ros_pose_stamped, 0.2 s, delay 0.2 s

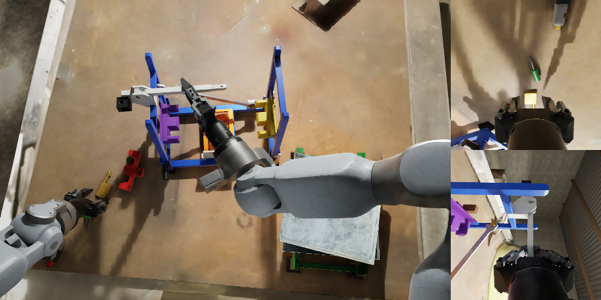R 588 185 305, 79 61 -3, 1 4 100, 12. L 385 416 17, 49 -12 -87, 29 96 3, 51. Camera 156 56 1149, 32 3 -95, 8 -100 0
right_pose: {position: {x: 0.5885, y: 0.1854, z: 0.3047}, orientation: {x: 0.310, y: 0.647, z: 0.622, w: 0.315}}
right_gripper: {position: 0.0120}
left_pose: {position: {x: 0.3852, y: 0.4163, z: 0.0171}, orientation: {x: 0.147, y: 0.955, z: -0.023, w: 0.258}}
left_gripper: {position: 0.0510}

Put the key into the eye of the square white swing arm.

right_gripper: {position: 0.0000}
left_pose: {position: {x: 0.3880, y: 0.4148, z: 0.0125}, orientation: {x: 0.147, y: 0.955, z: -0.023, w: 0.258}}
left_gripper: {position: 0.0522}
